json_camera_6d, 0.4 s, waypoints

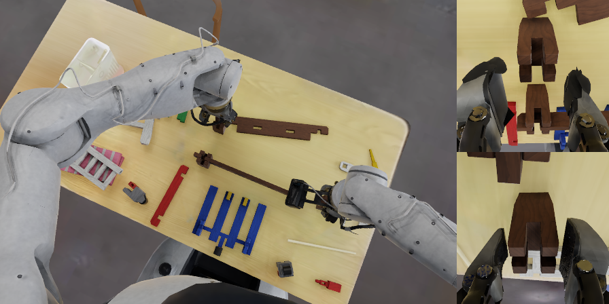R 266 139 861, 0 23 97, 30 -93 22, 47. L -26 -90 877, 2 26 96, 92 37 -12, 46. Camera 920, 0 -24 -97
{"right": {"position": [0.266, 0.139, 0.861], "rotation": [-0.955, -0.288, 0.066, 0.296, -0.930, 0.219], "gripper": 0.047}, "left": {"position": [-0.026, -0.090, 0.877], "rotation": [0.386, -0.892, 0.236, 0.922, 0.368, -0.120], "gripper": 0.046}}

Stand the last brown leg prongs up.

{"right": {"position": [0.266, 0.141, 0.864], "rotation": [-0.954, -0.293, 0.067, 0.301, -0.928, 0.219], "gripper": 0.004}, "left": {"position": [-0.026, -0.090, 0.877], "rotation": [0.386, -0.892, 0.236, 0.922, 0.367, -0.121], "gripper": 0.047}}
